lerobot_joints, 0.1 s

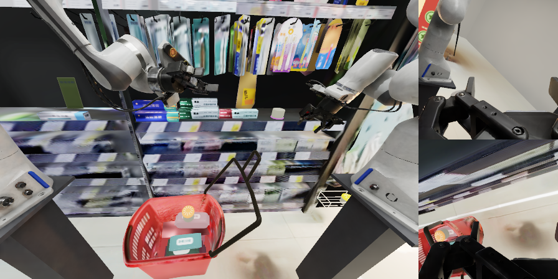R joints -13 -2 -4 -164 -114 204 -63, 301 -497 1, 24 31 -92, -28 -89 -37, 87. L joints -36 5 -23 -140 -114 106 -63, 101 -16 233, -53 -85 5, -73 48 49, 88. Camera -306 2 268, 88 -3 -48, -2 -100 1
{"right_j1.pos": -13.5, "right_j2.pos": -2.4, "right_j3.pos": -4.0, "right_j4.pos": -164.2, "right_j5.pos": -113.7, "right_j6.pos": 203.9, "right_j7.pos": -62.7, "right_grip.pos": 99, "left_j1.pos": -36.4, "left_j2.pos": 4.6, "left_j3.pos": -23.0, "left_j4.pos": -139.5, "left_j5.pos": -113.6, "left_j6.pos": 105.9, "left_j7.pos": -63.1, "left_grip.pos": 100}

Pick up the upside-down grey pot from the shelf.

{"right_j1.pos": -5.1, "right_j2.pos": -10.3, "right_j3.pos": 3.8, "right_j4.pos": -163.6, "right_j5.pos": -99.1, "right_j6.pos": 195.7, "right_j7.pos": -60.4, "right_grip.pos": 99, "left_j1.pos": -36.4, "left_j2.pos": 4.6, "left_j3.pos": -23.0, "left_j4.pos": -139.5, "left_j5.pos": -113.6, "left_j6.pos": 105.9, "left_j7.pos": -63.1, "left_grip.pos": 100}
